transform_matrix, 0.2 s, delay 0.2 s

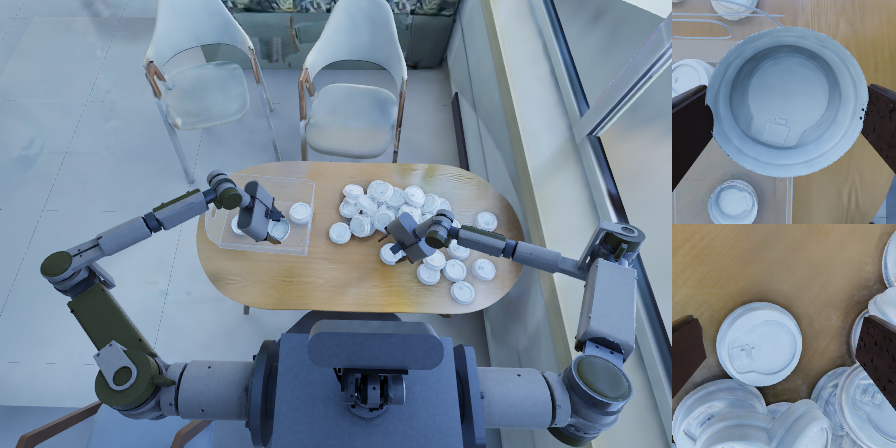R 458 -124 77, 5 37 -93, 72 63 29, 84. L 469 241 205, 0 -35 -94, -100 5 -2, 79. Camera -18 35 1268, 43 2 -90, 3 -100 -1
right matrix: -0.687 0.725 0.050 0.458 0.686 0.625 0.372 -0.124 0.238 0.290 -0.927 0.077; gripper: 0.084
left matrix: -0.054 -0.999 -0.003 0.469 -0.936 0.052 -0.348 0.241 0.347 -0.016 -0.938 0.205; gripper: 0.079

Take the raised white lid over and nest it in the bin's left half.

right matrix: -0.624 0.781 0.039 0.460 0.769 0.604 0.207 -0.124 0.138 0.159 -0.978 0.071
left matrix: -0.061 -0.998 0.002 0.471 -0.966 0.058 -0.252 0.251 0.251 -0.018 -0.968 0.202; gripper: 0.039
